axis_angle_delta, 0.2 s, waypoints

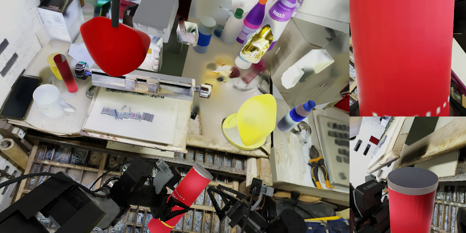R 319 -110 102, 52 83 -20, 38 -43 -82, 97. L 278 -26 31, 21 -89 -40, -62 -44 65, 64. Camera 143 50 732, 50 2 -87, 26 -96 13

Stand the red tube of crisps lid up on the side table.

right position: 0.0 0.0 0.0; rotation: 0.78 0.45 -0.43 0.1; gripper: 9.8
left position: 0.4 -0.6 1.0; rotation: -0.54 -0.60 -0.59 2.5; gripper: 5.7
